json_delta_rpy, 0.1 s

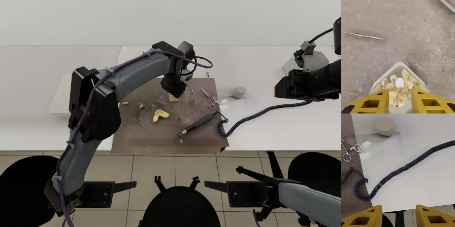R 277 -342 215, 29 -4 -96, -12 -99 0, 29. L 401 -22 34, 13 -11 -99, -64 -77 0, 18. Camera 55 0 555, 42 0 -91, 0 -100 0

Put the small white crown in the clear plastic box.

{"right": {"grip": 0.32}, "left": {"position": {"x": 0.6, "y": -0.2, "z": 5.9}, "grip": 0.25}}
